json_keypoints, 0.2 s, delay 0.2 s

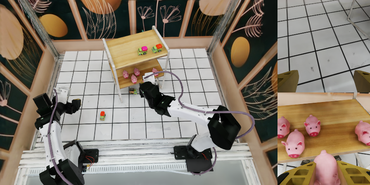R 334 -62 196, 89 16 -43, 18 -98 0, 22. L 262 334 174, 79 -22 -58, -26 -96 2, 67. Camera -178 -9 967, 51 -2 -86, -3 -100 0
{"right": {"points": [227.6, -81.6, 247.0, 330.6, -41.5, 195.9, 338.1, -82.4, 195.7]}, "left": {"points": [167.9, 360.9, 242.7, 250.8, 291.9, 174.3, 273.7, 376.0, 172.8]}}

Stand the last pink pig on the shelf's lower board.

{"right": {"points": [238.2, -80.0, 252.0, 344.6, -50.4, 201.8, 348.4, -85.2, 201.6]}, "left": {"points": [167.9, 360.8, 242.7, 250.5, 291.5, 174.2, 273.6, 376.2, 172.5]}}
